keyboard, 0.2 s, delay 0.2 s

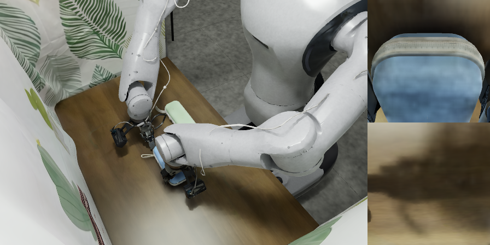R -155 859 533, 1 100 0, -48 0 88, 120. L -31 859 365, -1 100 3, -88 1 -48, 83. Camera 873, -1 82 57, 100 1 0

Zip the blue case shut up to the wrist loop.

R> a1 s6 x1 L> x23
